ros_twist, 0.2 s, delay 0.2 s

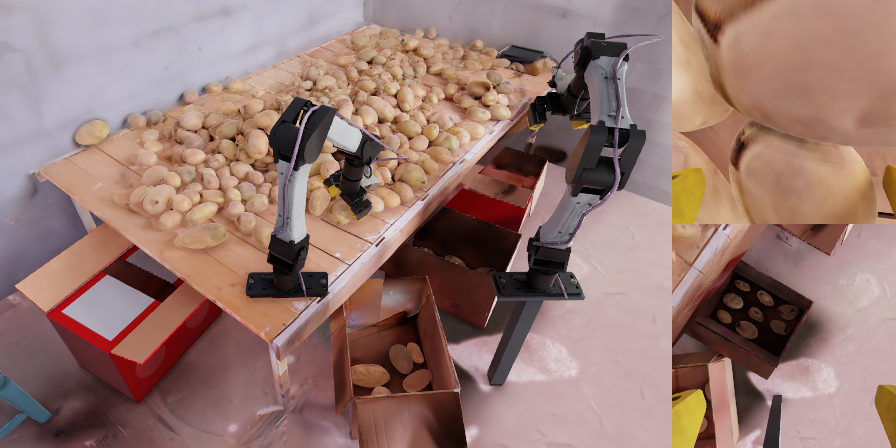R 269 -360 750, 44 -2 -90, -1 -100 2, 94. L 284 163 483, 22 13 -97, -73 -64 -25, 94. Camera -747 198 1325, 75 -1 -66, -1 -100 0

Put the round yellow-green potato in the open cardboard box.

right_twist: {linear: {x: 0.000, y: 0.000, z: 0.000}, angular: {x: 0.00, y: 0.00, z: 0.00}}
right_gripper: {position: 0.094}
left_twist: {linear: {x: -0.001, y: 0.003, z: -0.001}, angular: {x: -0.01, y: -0.01, z: 0.00}}
left_gripper: {position: 0.094}
